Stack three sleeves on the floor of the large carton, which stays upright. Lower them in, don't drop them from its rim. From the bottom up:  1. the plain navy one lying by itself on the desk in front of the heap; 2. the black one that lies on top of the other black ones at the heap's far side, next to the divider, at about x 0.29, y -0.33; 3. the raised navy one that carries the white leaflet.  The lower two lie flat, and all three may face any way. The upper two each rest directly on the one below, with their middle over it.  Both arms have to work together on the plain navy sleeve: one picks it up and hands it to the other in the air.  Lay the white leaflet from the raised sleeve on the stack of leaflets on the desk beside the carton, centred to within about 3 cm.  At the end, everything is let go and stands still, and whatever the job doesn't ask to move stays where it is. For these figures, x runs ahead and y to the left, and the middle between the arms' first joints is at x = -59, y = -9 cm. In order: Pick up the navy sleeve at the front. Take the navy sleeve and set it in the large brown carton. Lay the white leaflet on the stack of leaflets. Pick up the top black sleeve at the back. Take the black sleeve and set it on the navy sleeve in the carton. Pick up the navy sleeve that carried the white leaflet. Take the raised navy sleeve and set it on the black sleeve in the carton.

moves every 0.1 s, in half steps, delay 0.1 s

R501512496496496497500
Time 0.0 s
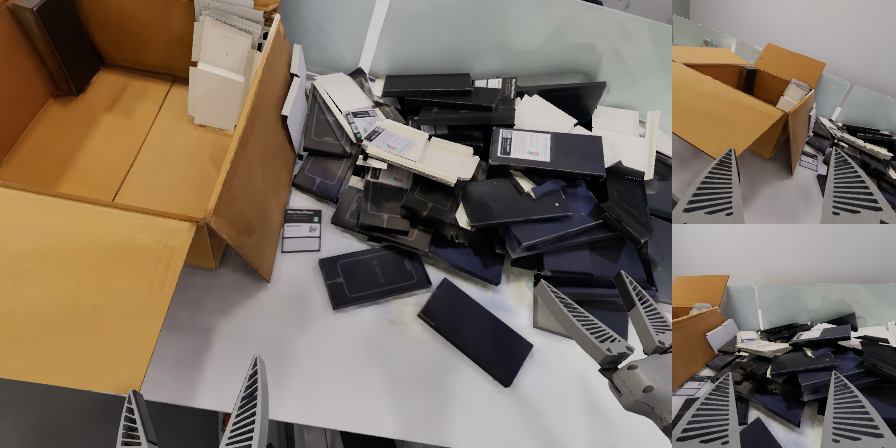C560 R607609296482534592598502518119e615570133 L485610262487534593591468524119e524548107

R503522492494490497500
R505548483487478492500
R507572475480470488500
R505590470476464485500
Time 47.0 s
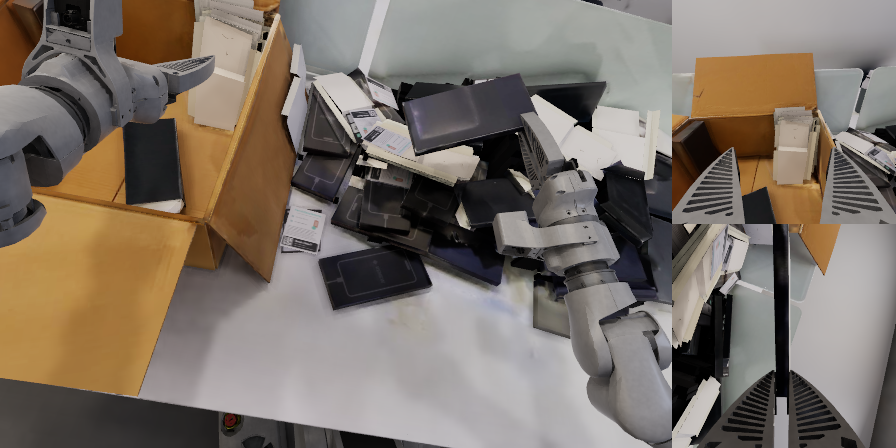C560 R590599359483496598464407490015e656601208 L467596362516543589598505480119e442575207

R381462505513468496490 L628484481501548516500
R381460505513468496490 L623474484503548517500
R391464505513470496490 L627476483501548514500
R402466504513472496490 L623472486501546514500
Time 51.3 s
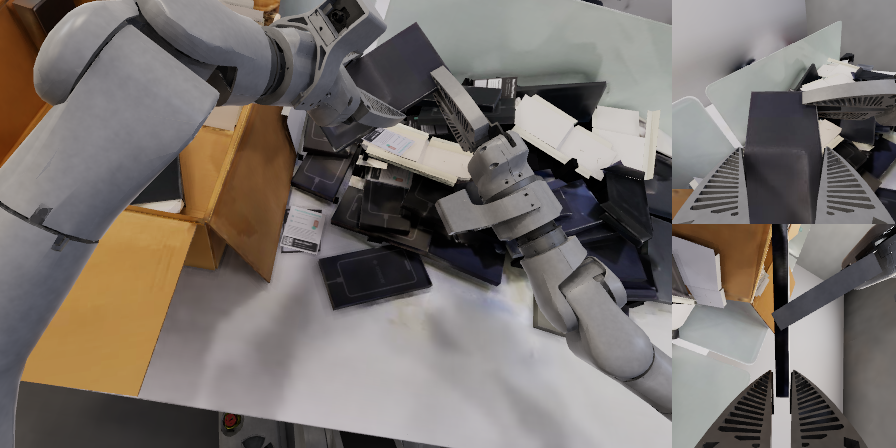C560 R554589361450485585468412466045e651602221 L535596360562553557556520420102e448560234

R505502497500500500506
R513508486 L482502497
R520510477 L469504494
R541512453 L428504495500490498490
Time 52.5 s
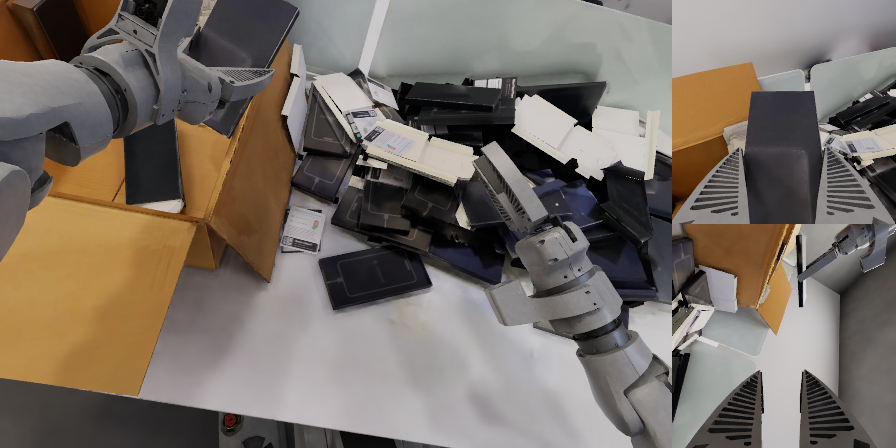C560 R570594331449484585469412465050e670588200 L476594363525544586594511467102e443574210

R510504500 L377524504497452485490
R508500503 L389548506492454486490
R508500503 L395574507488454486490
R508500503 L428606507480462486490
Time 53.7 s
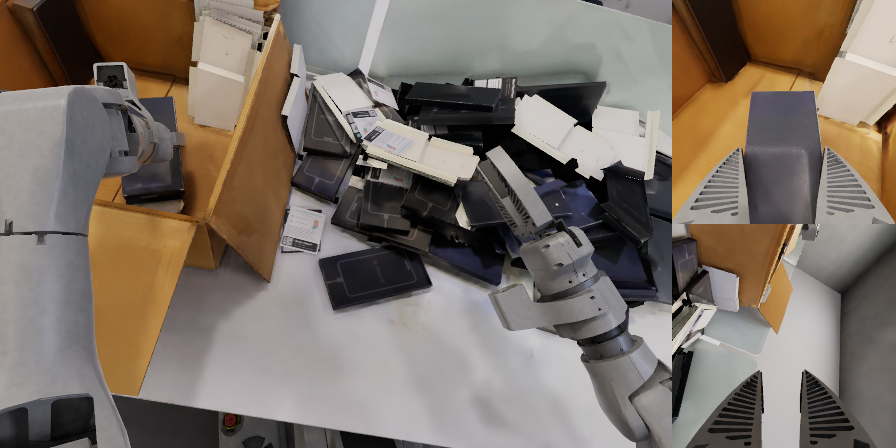C560 R571594331450485585468412466050e671587199 L442655362487585551597500526102e460574237

L486512512492498499490
L496514509
L499514506
L499506504
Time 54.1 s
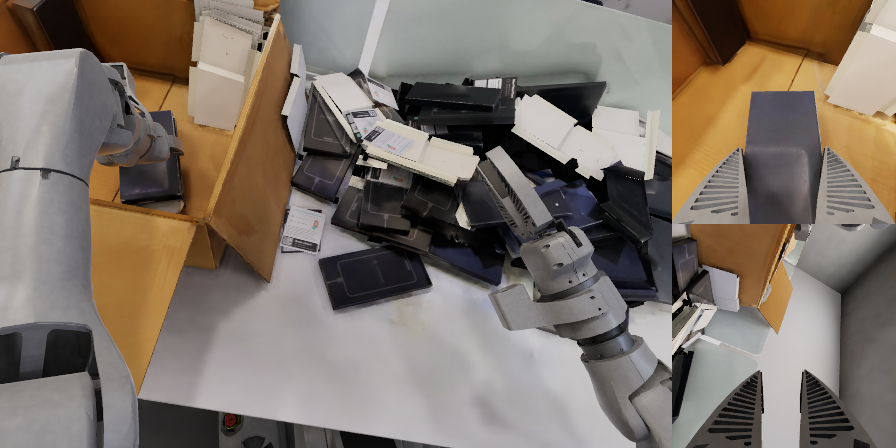C560 R571594331450485585468412466050e671587199 L441658363487587548596500526102e461565244

hold
hold
hold
hold
L500498502500500500519
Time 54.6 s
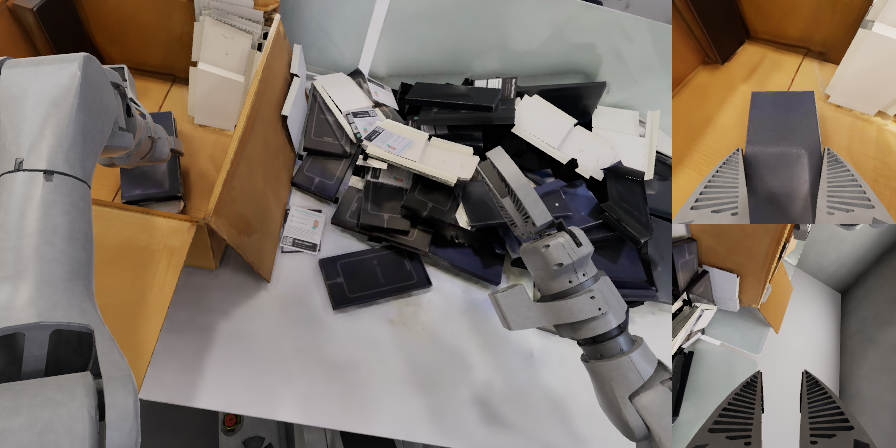C560 R571594331450485585468412466050e671587199 L441659363487587548596500526102e461565244

L500498502500500500519
L500496500500500500517
L500494498
L500484500506500501500
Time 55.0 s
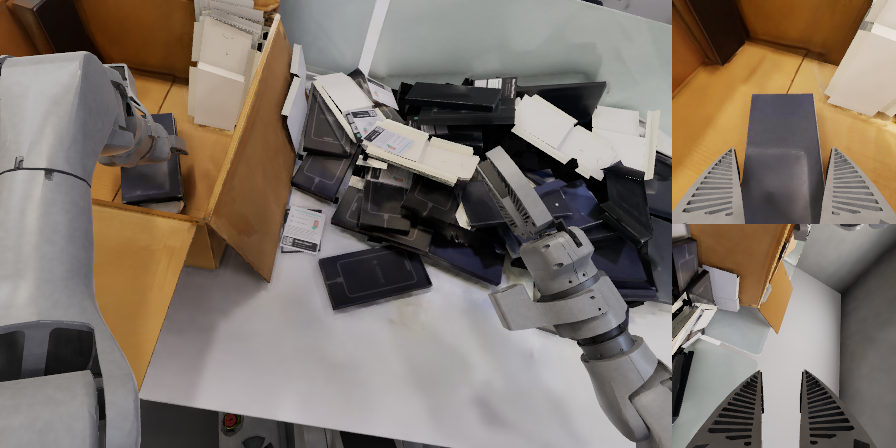C560 R571594331450485585468412466050e671587199 L441658364487586549597500526119e460566243

L500478498510500502500
L503458496522500504500
L505434497531500506500
L502418480535502508500e473578389
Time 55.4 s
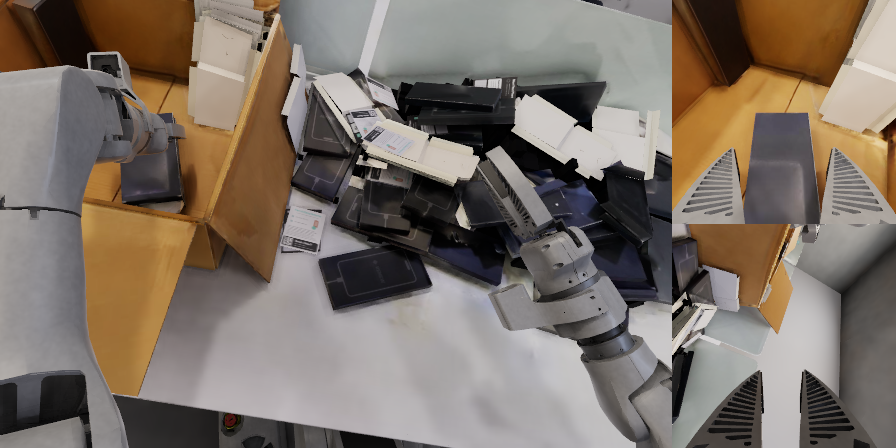C560 R571594331450485585468412466050e671587199 L440645366484576563596498527119e458576232

L502402468537504509500e470562385
L486392457535502510500
L493398448529504509500
L495406448525504509500
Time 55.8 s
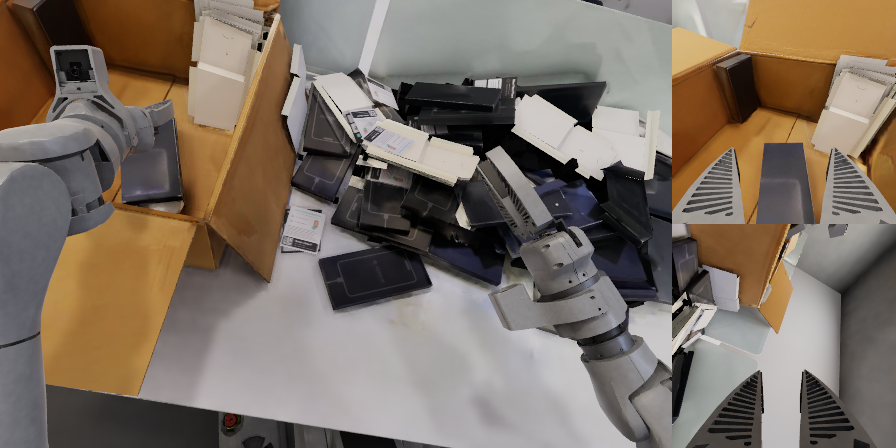C560 R571594331450485585468412466050e671587199 L439621360481557580597498524119e453587212

L496412453521504508500
L499430463517504507500e479496439
L499444469513504504500e479492449
L494464477508502503500
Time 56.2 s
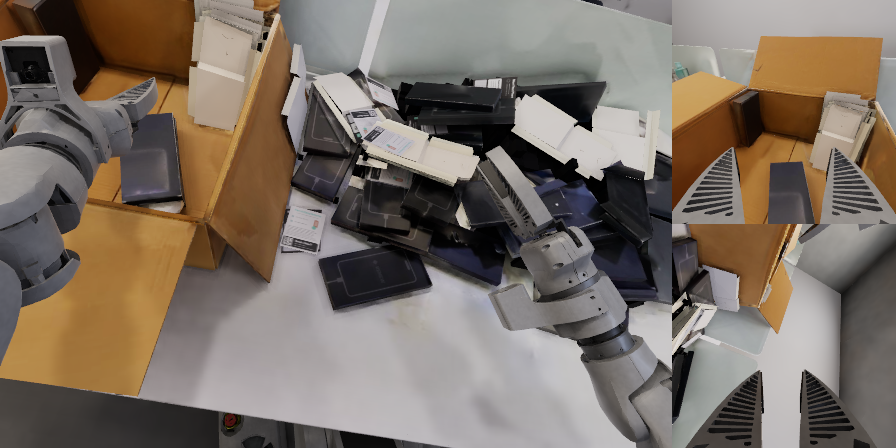C560 R571594331450485585468412466050e671587199 L438605353481544588598499522119e450589200

L501478486506500503500
L503490494
L498496498
L496498497
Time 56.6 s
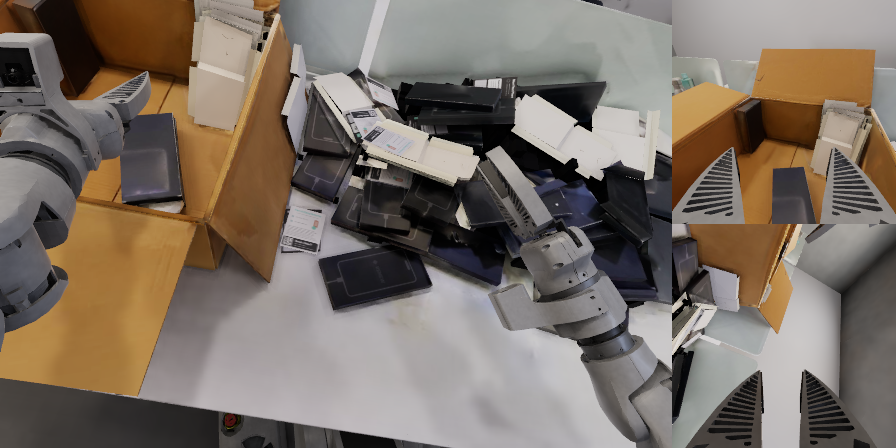C560 R571594331450485585468412466050e671587199 L438602351481542589598500521119e449588196

hold
hold
hold
hold
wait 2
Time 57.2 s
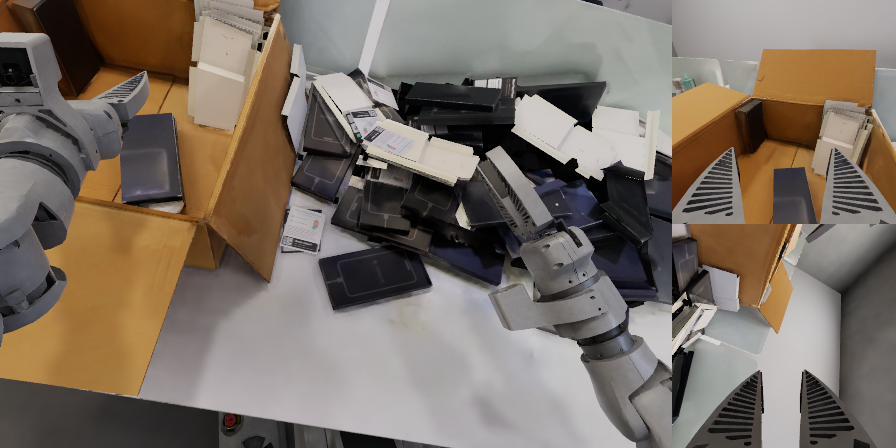C560 R571594331450485585468412466050e671587199 L438602351480542589598500522119e449588196

hold
hold
hold
hold
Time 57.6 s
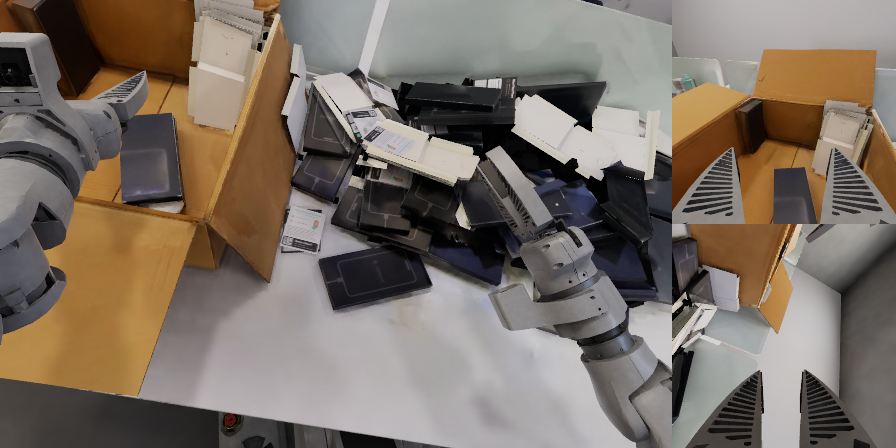C560 R571594331450485585468412466050e671587199 L438602351480542589598500522119e449588196

hold
hold
hold
hold
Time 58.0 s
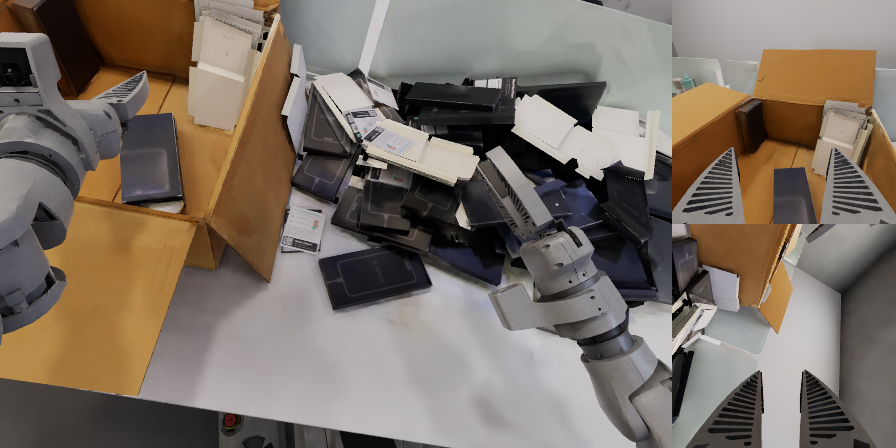C560 R571594331450485585468412466050e671587199 L438602351480542589598500522119e449588196

hold
hold
hold
hold
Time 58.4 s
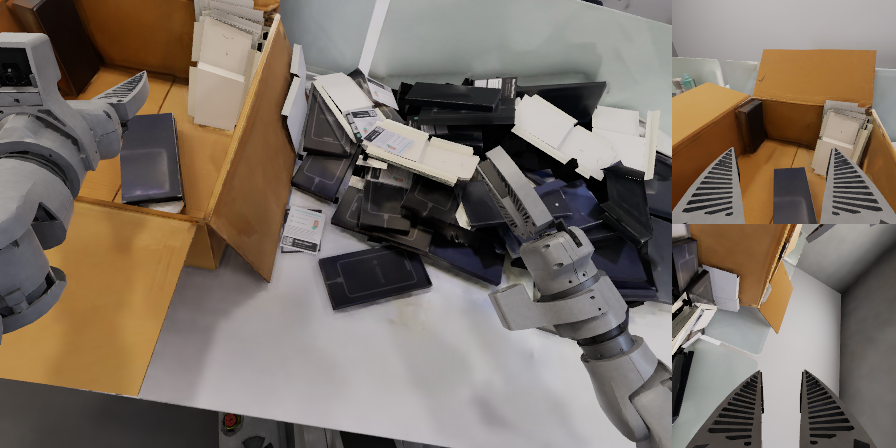C560 R571594331450485585468412466050e671587199 L438602351480542589598500522119e449588196

done
